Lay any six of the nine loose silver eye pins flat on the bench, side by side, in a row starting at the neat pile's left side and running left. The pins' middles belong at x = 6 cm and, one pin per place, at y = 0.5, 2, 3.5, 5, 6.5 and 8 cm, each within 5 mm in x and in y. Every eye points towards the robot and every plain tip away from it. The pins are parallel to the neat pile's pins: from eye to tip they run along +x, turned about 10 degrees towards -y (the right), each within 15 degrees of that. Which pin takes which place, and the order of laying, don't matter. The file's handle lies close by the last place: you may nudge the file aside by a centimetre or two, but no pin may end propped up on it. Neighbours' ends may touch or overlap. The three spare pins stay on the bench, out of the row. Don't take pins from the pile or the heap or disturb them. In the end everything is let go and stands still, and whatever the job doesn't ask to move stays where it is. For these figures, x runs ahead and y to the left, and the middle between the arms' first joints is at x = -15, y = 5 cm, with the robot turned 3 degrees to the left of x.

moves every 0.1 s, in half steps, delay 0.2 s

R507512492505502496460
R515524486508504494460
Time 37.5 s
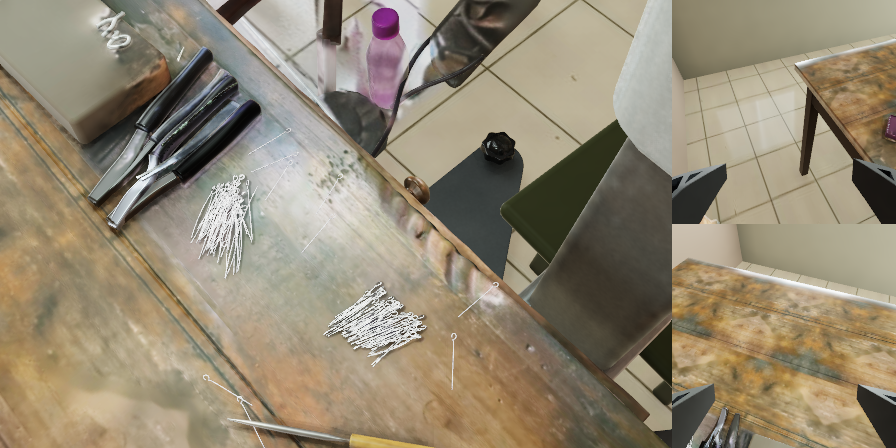C563 R442569351464560429411500545090e538535424 L580567193424558472466500594090e648569276

R532548470513506487460
R544566461519510483460
R547576456524508479466
R543580457526508478482
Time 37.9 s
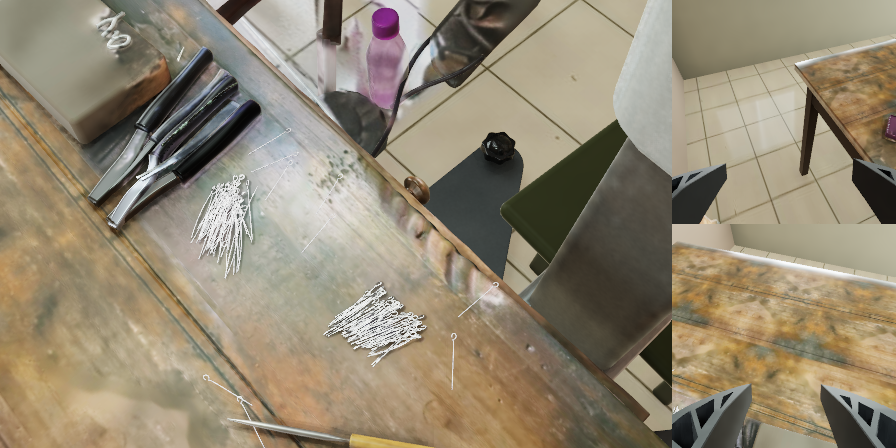C563 R444574348464566434413501549044e538535424 L580567193424558472466500594090e648569276

R530582460526510478495e419496507
R520584457524510479500e397500501
R530588454527508476500
R539584442526508478500
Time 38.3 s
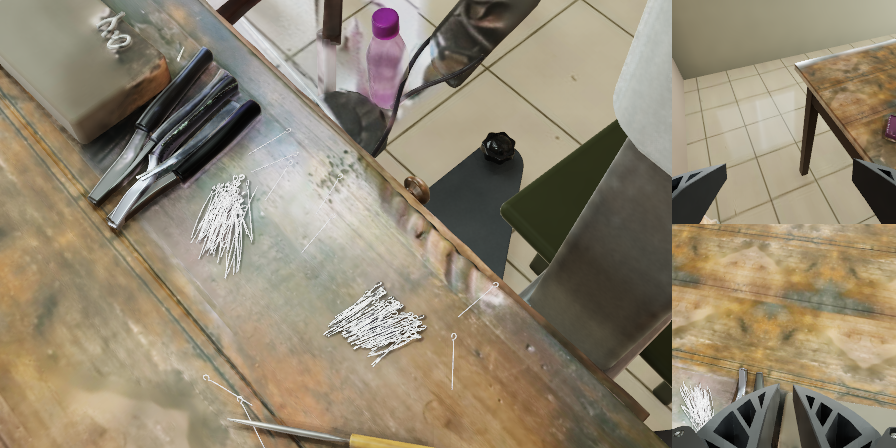C563 R451593340471583453420505559010e525535424 L580567193424558472466500594090e648569276

R558578435527508476500e336472457
R575576427529510475500e307448429
R603570431535508473500e300442394
R618556440533506474500e316446359
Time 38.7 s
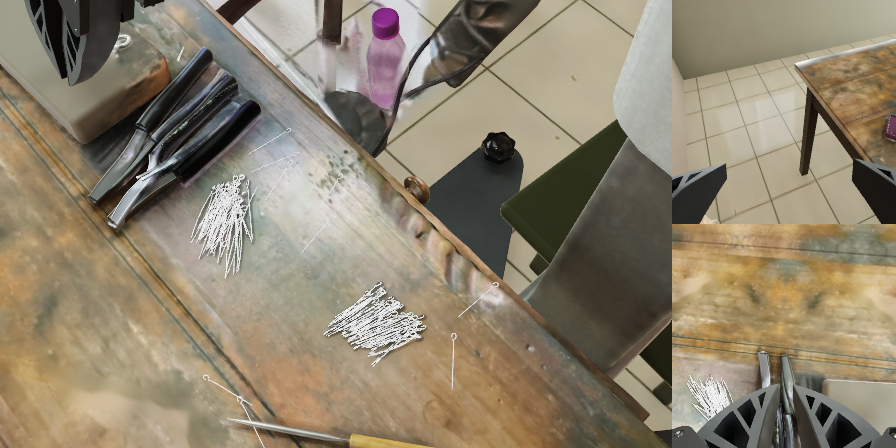C563 R457606331479592467425507566010e504535421 L580567193424558472466500594090e648569276

R623532453531504478500
R627520465530506480500
R619504481524504482500
R608492496521504484500
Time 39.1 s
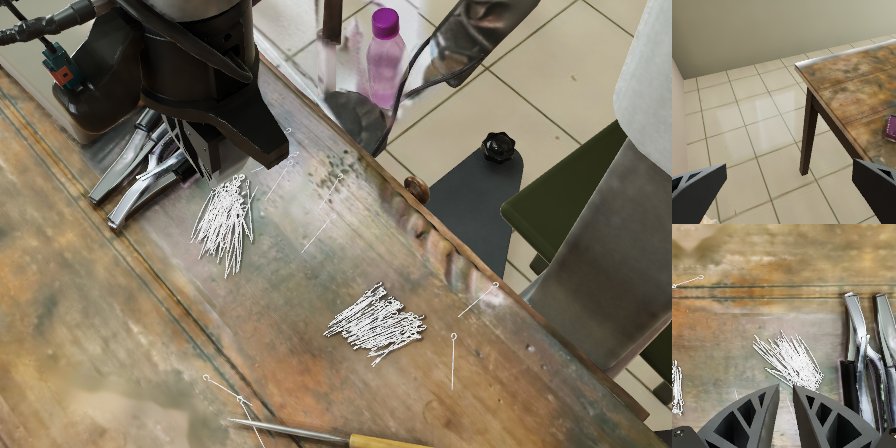C563 R483618318497600493435504576010e466523393 L580567193424558472466500594090e648569276

R574490501514502489500
R547494502508500494500
R520498500
R507498500
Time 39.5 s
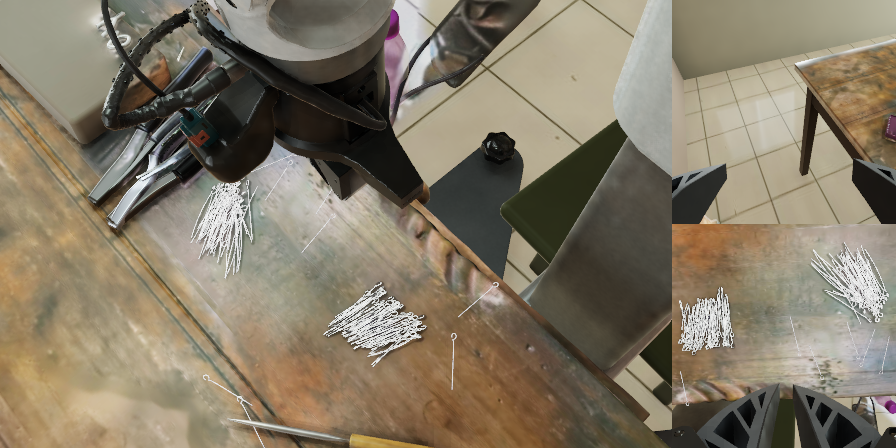C563 R502617317507600506438500579010e457521374 L580567193424558472466500594090e648569276

hold
hold
R509510483500490500500
R518520468498482501500
R533532447494460502500
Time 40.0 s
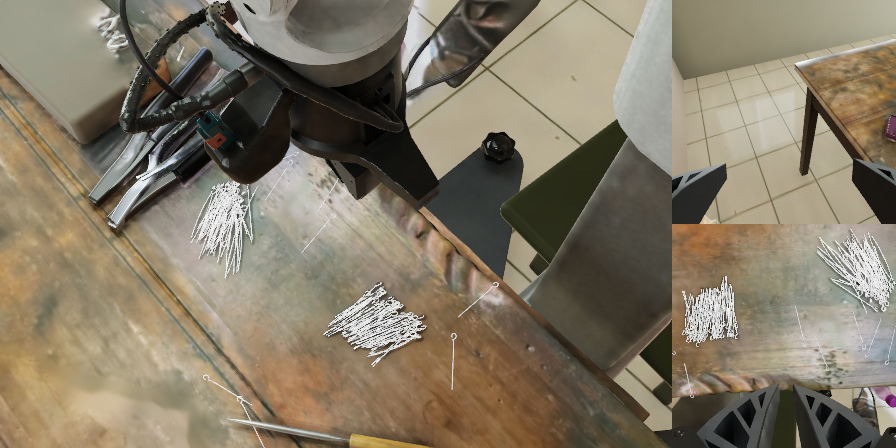C563 R503616317508599507438500579010e456521372 L580567193424558472466500594090e648569276

R544542433492440503500
R551546428492432503500
R551546428492432503500
R545538437494442505500
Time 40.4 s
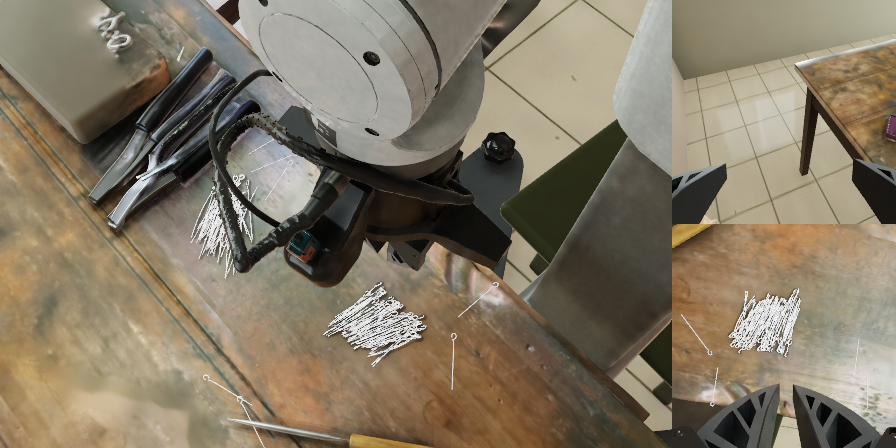C563 R510624305504600504416501554010e454524349 L580567193424558472466500594090e648569276

R539534445495452504500
R528524461496466501500
R519516473497476502500
R510508487498488501500
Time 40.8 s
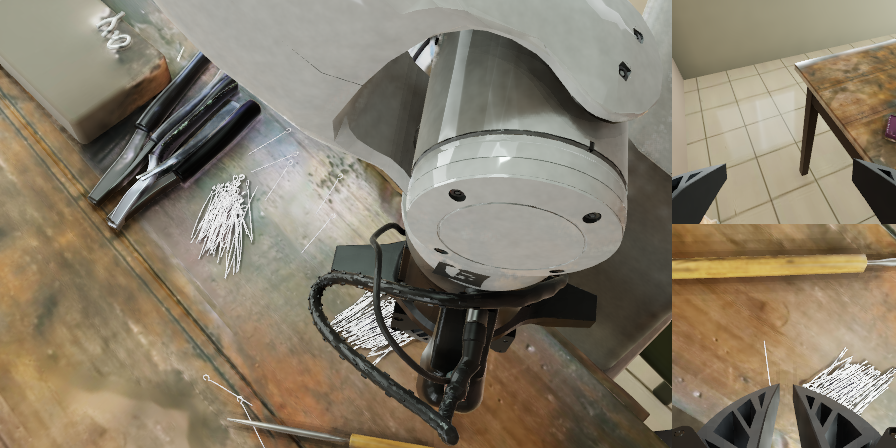C563 R518631294500600501402500518010e459528329 L580567193424558472466500594090e648569276

R504504495
hold
hold
hold
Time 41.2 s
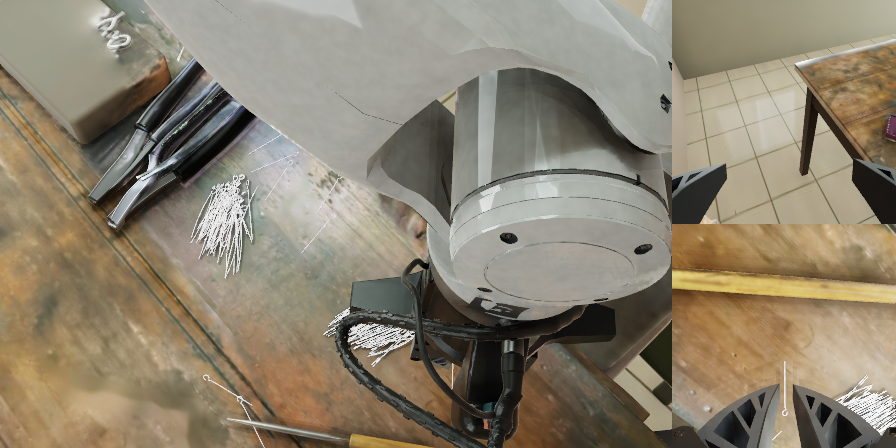C563 R520632291500600500401500511010e461530324 L580567193424558472466500594090e648569276

R500512500501500502500
R502522499501500504500
R502522499
R500518500
R498514501
R501510502
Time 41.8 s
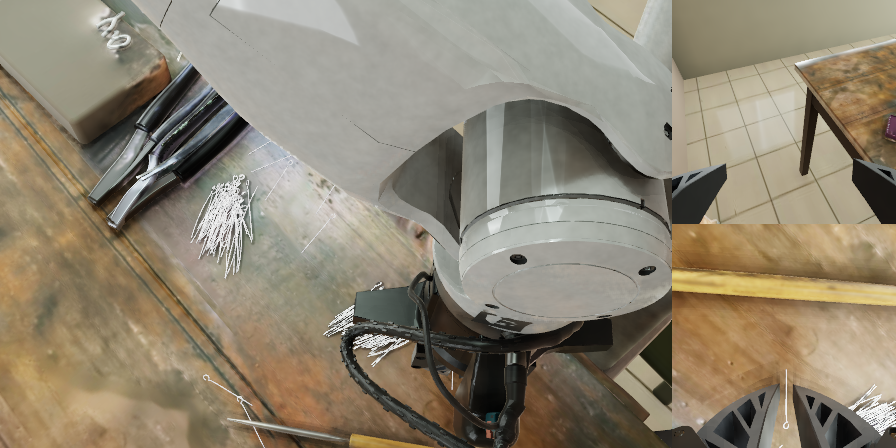C563 R520636291498600500401498510010e462532323 L580567193424558472466500594090e648569276

R502504499
hold
hold
hold
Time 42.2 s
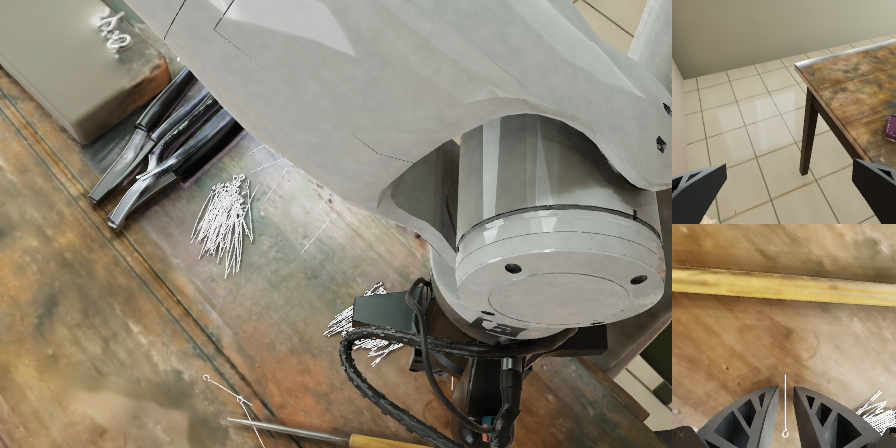C563 R520638291498600500401498510009e462533322 L580567193424558472466500594090e648569276

R500502500
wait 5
R500502500
R500504500
hold
hold
hold
hold
R500502500501500502495
R500502500501500502495
R496502501501500502495
R494502502
R496502501
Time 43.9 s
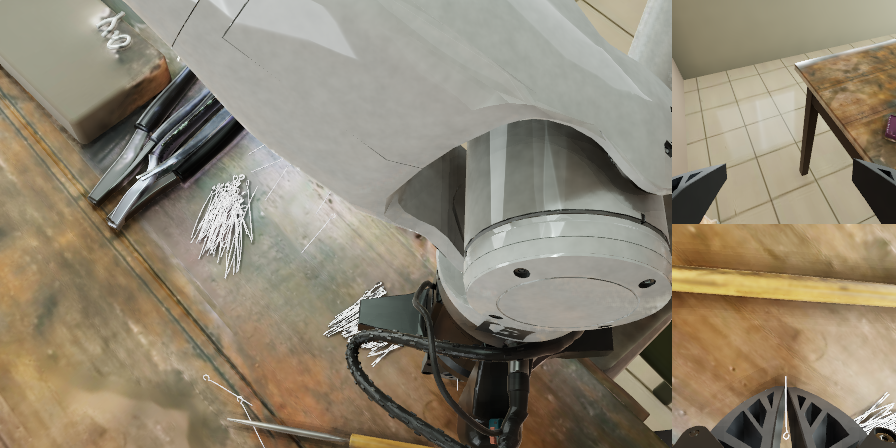C563 R521638291498600500401498510001e462533322 L580567193424558472466500594090e648569276

R496502501
R494502502501500502508
R494496502
R496492501
R497480500
R499468498
R500478497
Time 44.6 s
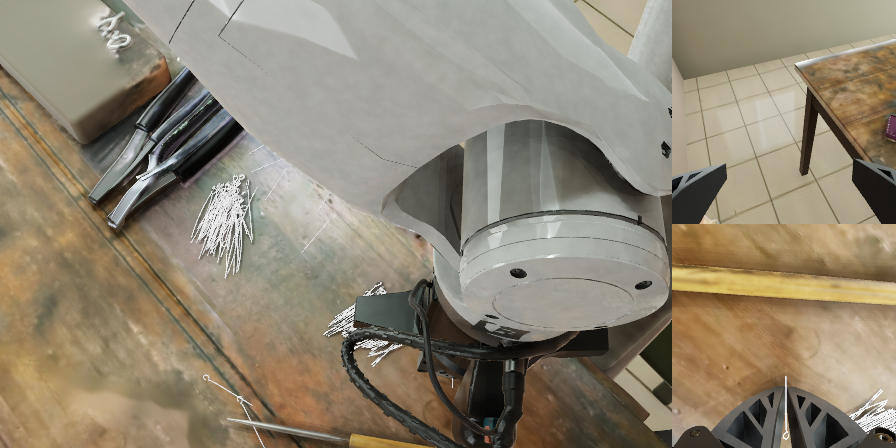C563 R520637291497600501401497511000e462533322 L580567193424558472466500594090e648569276

R500490497
hold
hold
hold
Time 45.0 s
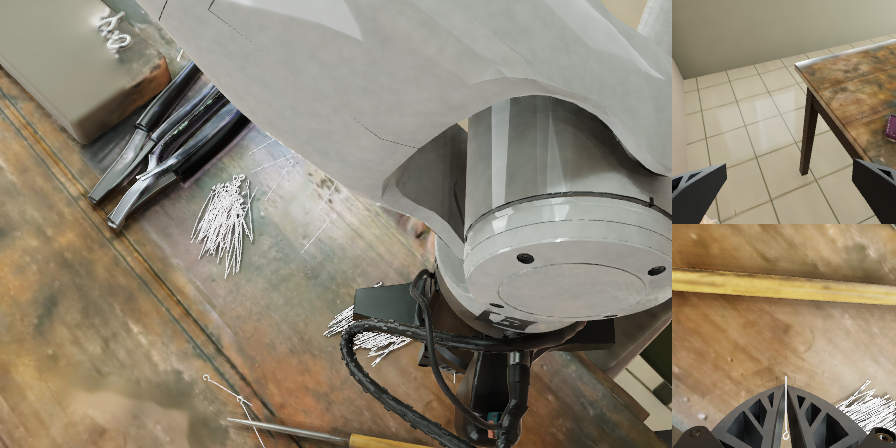C563 R520634291497600501401497510001e462531322 L580567193424558472466500594090e648569276

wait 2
R504498489499524498500
R507498480499548498500
R508498474499558498500
R509498473499558498500
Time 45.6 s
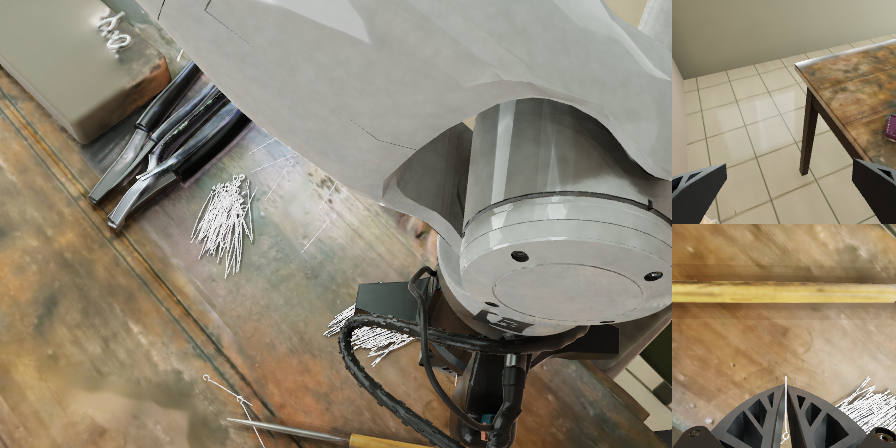C563 R521633289498600501402497522001e462532323 L580567193424558472466500594090e648569276

R511498471499560498500
R511500471499560498500
R511502471499558498500
R511504474499558498500
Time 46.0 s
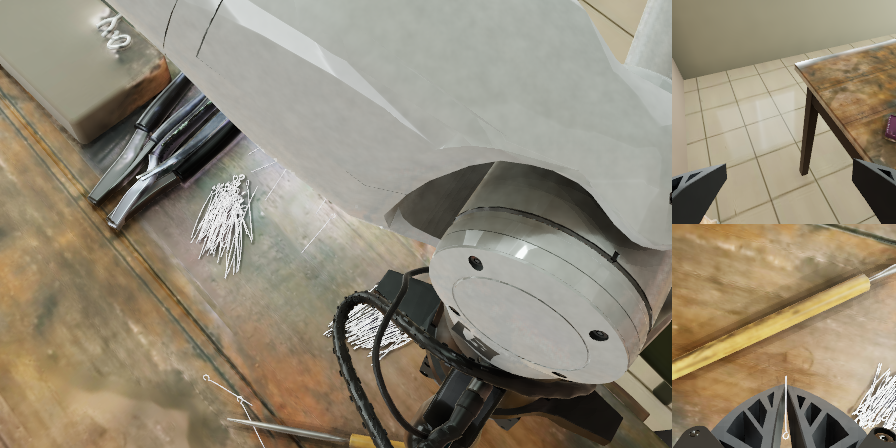C563 R522633284499600501421498561001e462537323 L580567193424558472466500594090e648569276

R511510474499554498500
R510516477499550498500
R506522485499528498500
R504524492500508497500e508532507
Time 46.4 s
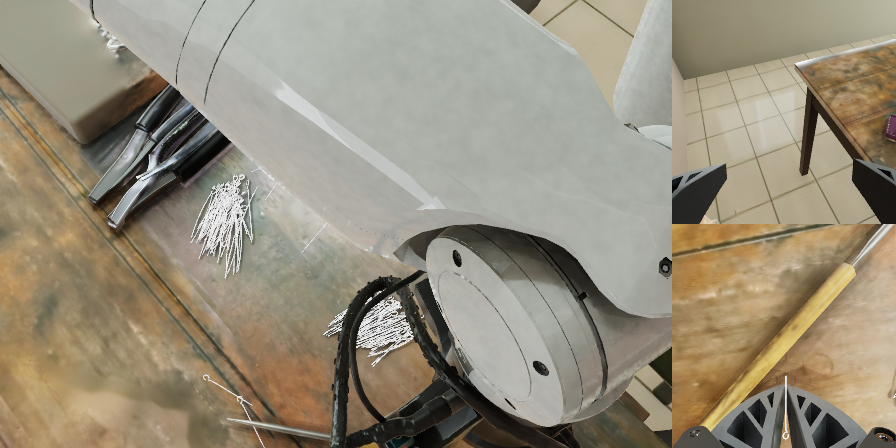C563 R524634279499600500452499588001e464543323 L580567193424558472466500594090e648569276

R502516496e506524505
R502510499
R500504500
hold
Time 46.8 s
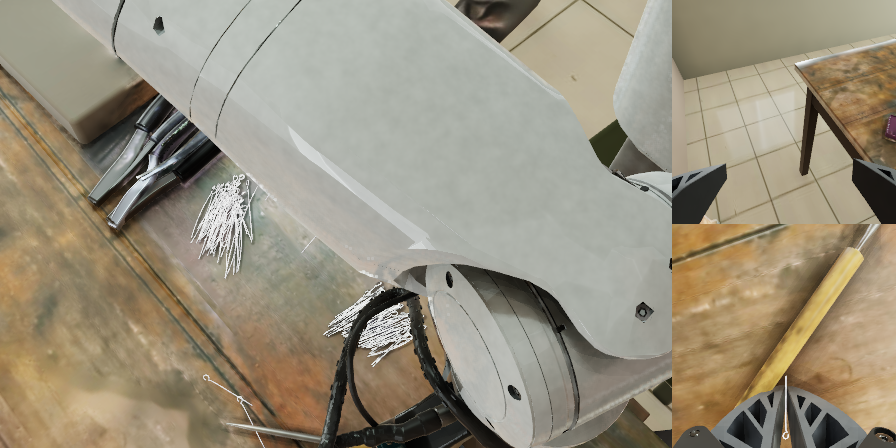C563 R524637277500600500460500591001e465547324 L580567193424558472466500594090e648569276

hold
hold
R500502500500500500514
R500502500500500500509
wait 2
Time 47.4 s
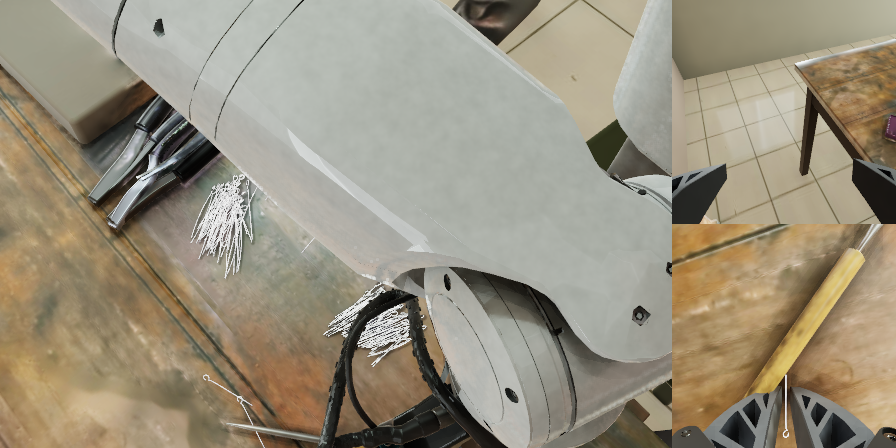C563 R524638277500600500460500591006e465548324 L580567193424558472466500594090e648569276

hold
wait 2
R501484502500498500500
R502468506500494500500
R502466536498484501500
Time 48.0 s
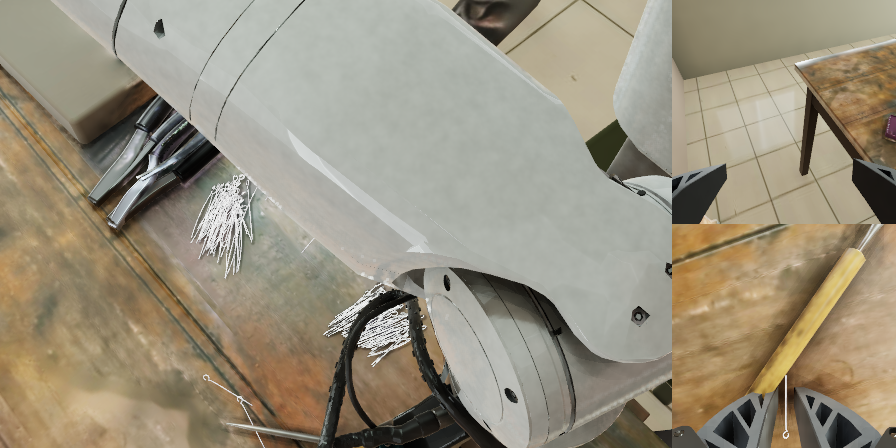C563 R524637277500600500460500591010e465547325 L580567193424558472466500594090e648569276

R501474567498478501500
R504490588503476500500
R503500586502476499500
R503504573500478500500
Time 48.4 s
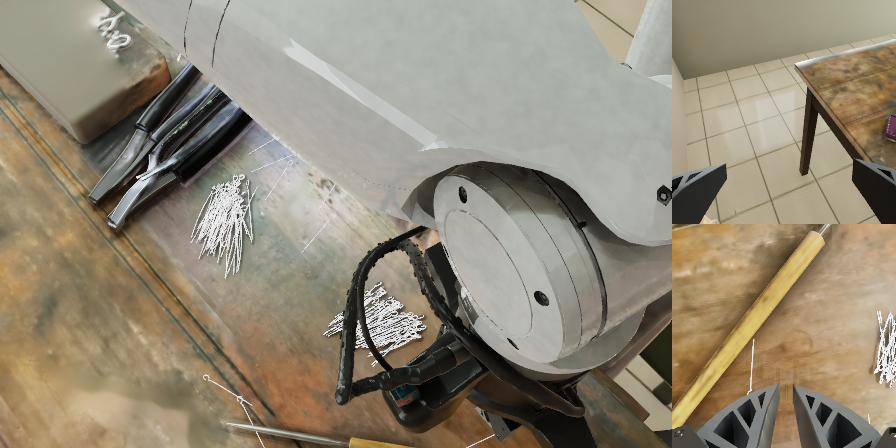C563 R525632286500600500449500586010e462544328 L580567193424558472466500594090e648569276

R500504563500484500500
R503502543500488500500
R502500532501492502500e494480499
R501498514e497482492
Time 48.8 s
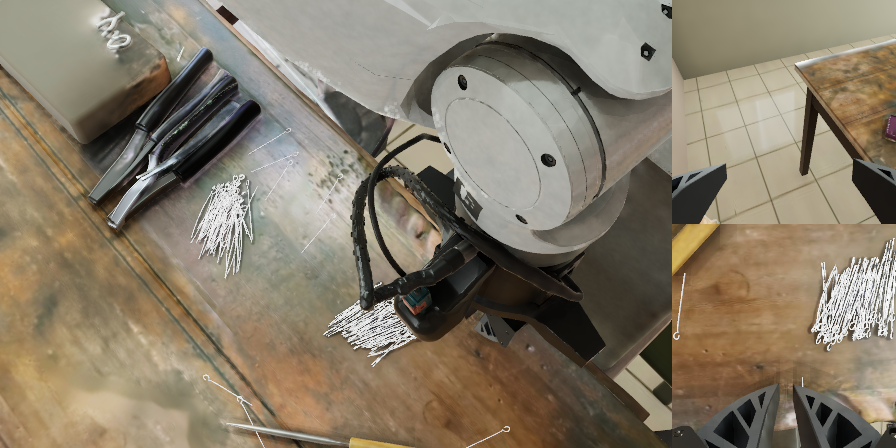C563 R526633300500600500438500578010e459542334 L580567193424558472466500594090e648569276

R498498504
hold
hold
R500510500501500502500
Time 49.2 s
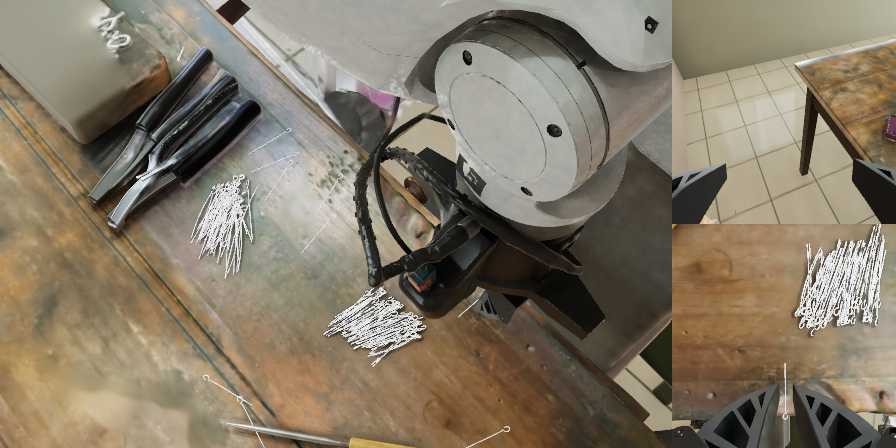C563 R526633303500600500436500576010e459540334 L580567193424558472466500594090e648569276

R500520500504500502500
R501522502
R501518502
R501512502
R500508500e505496486
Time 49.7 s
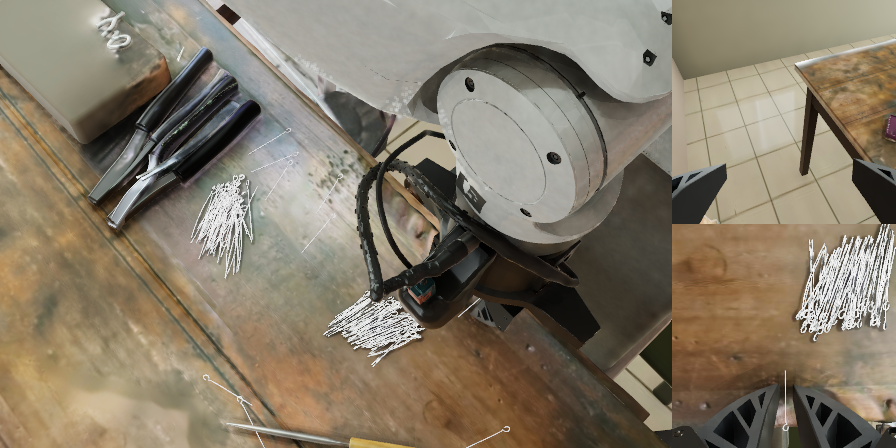C563 R526637303499600502436498577010e460541332 L580567193424558472466500594090e648569276

R502504499e503494488
hold
hold
hold
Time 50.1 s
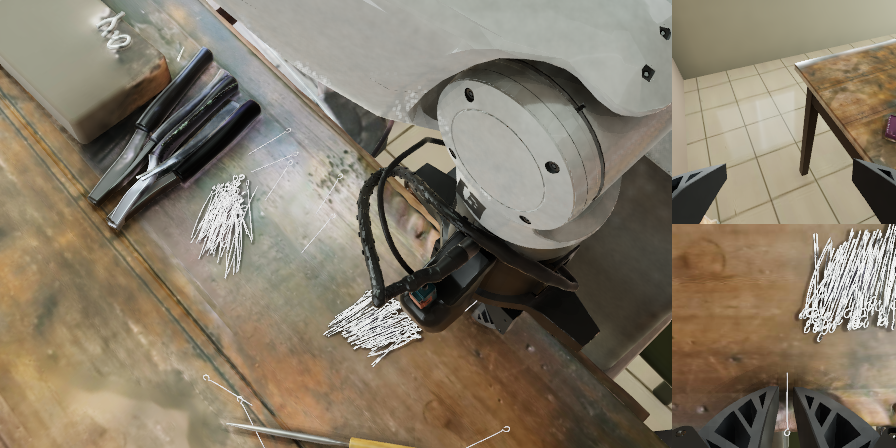C563 R526638303499600502435498576009e460541331 L580567193424558472466500594090e648569276

R498502501501500502495
R498502501501500502495
R497502502501500502495
R497502502
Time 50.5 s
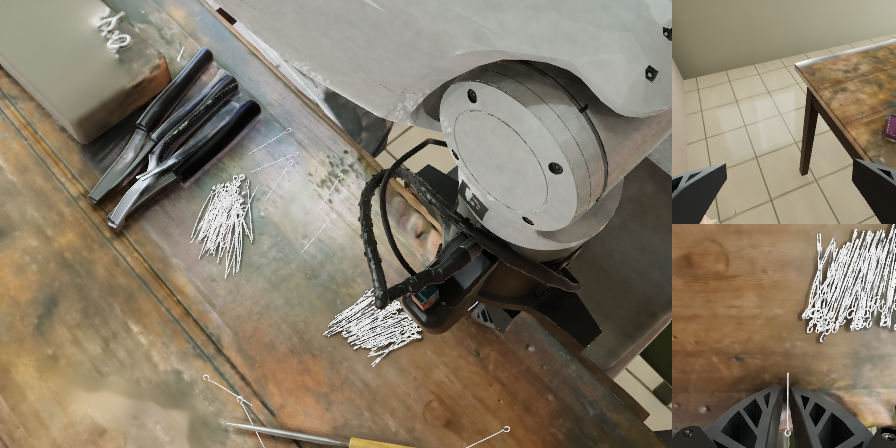C563 R526638302499600502435498576003e460541331 L580567193424558472466500594090e648569276

R497502502
R497502502
R497498502501500502508
R497492502
R498480501
R499470498
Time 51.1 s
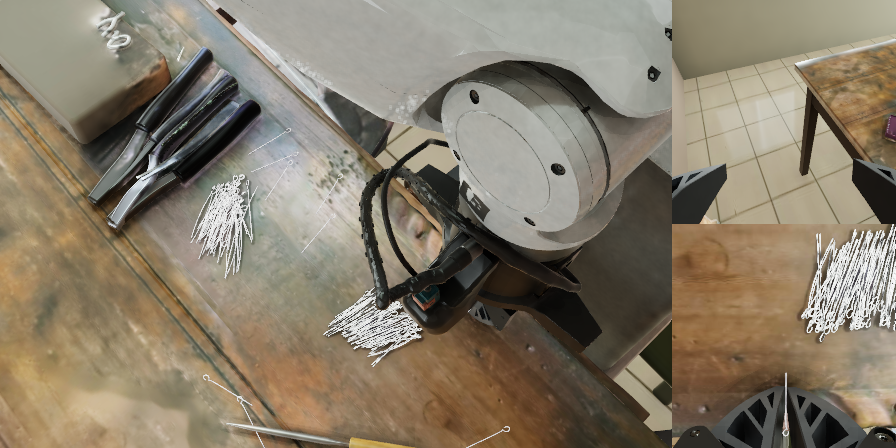C563 R526638303498600502435497576000e460541331 L580567193424558472466500594090e648569276

R500478497
R500492497
hold
hold
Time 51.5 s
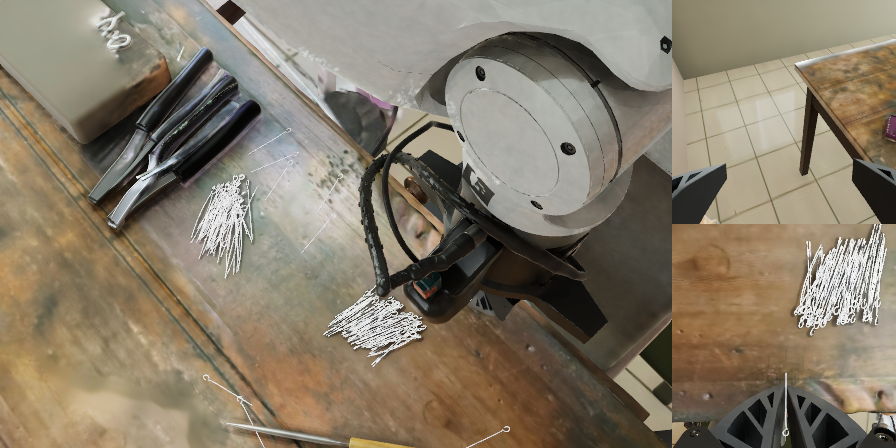C563 R526634303498600503435497576001e460539331 L580567193424558472466500594090e648569276

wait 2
R497496477499506498500
R494494456499510498500
R487494424497516500500
R487494407496520498500
R489504410496520498500
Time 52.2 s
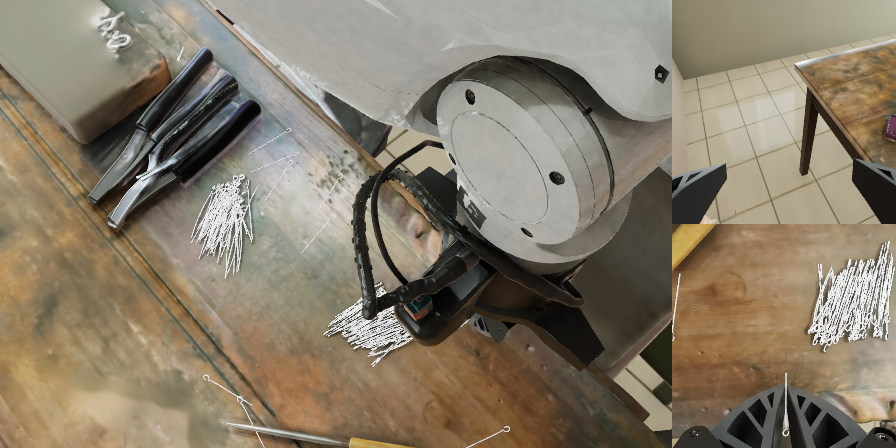C563 R525633297499600502439498579001e460539330 L580567193424558472466500594090e648569276

R491514426497516500500
R497522460499508498500
R499526483e510532503
R502522499e506530508
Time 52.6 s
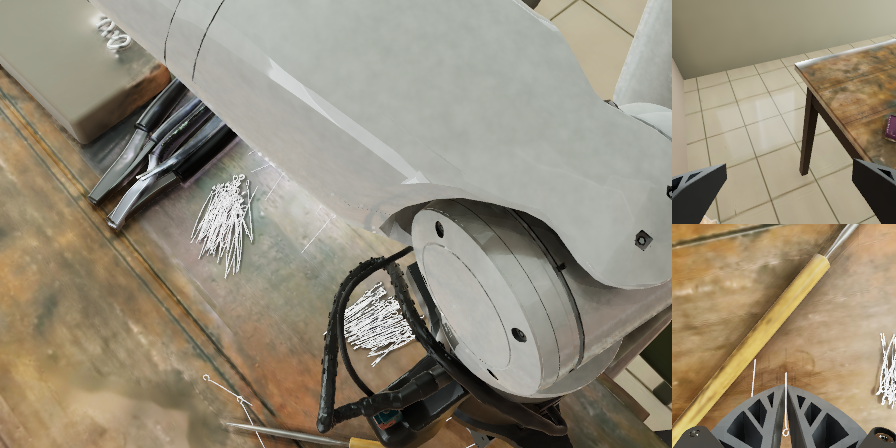C563 R522634282499600501449499586001e462541325 L580567193424558472466500594090e648569276

R503512500
R502504499
hold
hold
